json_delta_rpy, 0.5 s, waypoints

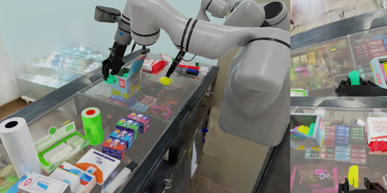R 344 -145 60, 43 3 -90, 7 -100 0, 41. L 471 129 125, 36 16 -92, -15 -96 -22, 24. Camera 9 683 463, 42 -75 -51, -87 -49 0

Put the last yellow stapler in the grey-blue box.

{"left": {"position": {"x": 7.1, "y": -22.7, "z": 4.0}, "rotation": {"roll": 0.7, "pitch": -0.8, "yaw": 5.4}, "grip": 0.20}}
